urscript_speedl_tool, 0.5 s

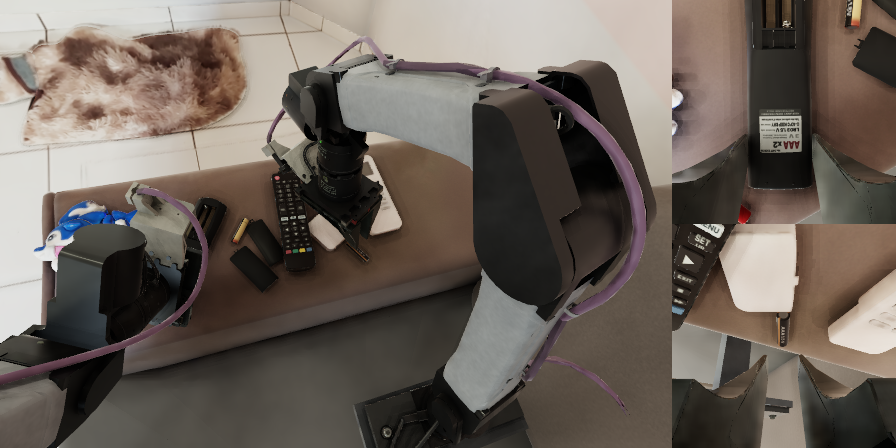R 116 541 255, 14 98 -12, 67 0 75, 22. L -137 567 178, 18 69 70, 97 0 -24, 46. Camera 586, 14 89 44, 99 -16 0

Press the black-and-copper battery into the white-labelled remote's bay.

speedl(in_tool([0.005, 0.002, 0.046, 0.00, 0.00, 0.03]), a=5) # right
rq_move(190) # right
speedl(in_tool([0.000, 0.000, 0.000, 0.00, -0.01, 0.00]), a=5) # left
rq_move(255) # left
